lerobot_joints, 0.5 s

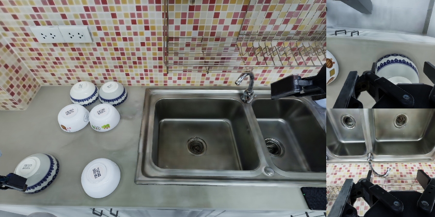R joints -3 -63 -8 -160 -4 127 -6, 351 -307 392, 49 -1 -87, 1 100 0, 88. L joints 50 -26 -1 -173 -2 148 46, 196 479 106, 1 0 -100, -10 99 0, 88. Camera 73 -24 695, 62 3 -79, 3 -100 -2
{"right_j1.pos": -2.6, "right_j2.pos": -63.3, "right_j3.pos": -8.1, "right_j4.pos": -160.0, "right_j5.pos": -4.4, "right_j6.pos": 126.6, "right_j7.pos": -5.9, "right_grip.pos": 100, "left_j1.pos": 49.6, "left_j2.pos": -25.7, "left_j3.pos": -0.7, "left_j4.pos": -173.1, "left_j5.pos": -2.4, "left_j6.pos": 148.1, "left_j7.pos": 45.6, "left_grip.pos": 100}

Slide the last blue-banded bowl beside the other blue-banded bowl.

{"right_j1.pos": -2.6, "right_j2.pos": -63.3, "right_j3.pos": -8.1, "right_j4.pos": -160.0, "right_j5.pos": -4.4, "right_j6.pos": 126.6, "right_j7.pos": -5.9, "right_grip.pos": 100, "left_j1.pos": 48.9, "left_j2.pos": -10.9, "left_j3.pos": -0.1, "left_j4.pos": -173.6, "left_j5.pos": -3.4, "left_j6.pos": 163.3, "left_j7.pos": 47.2, "left_grip.pos": 100}
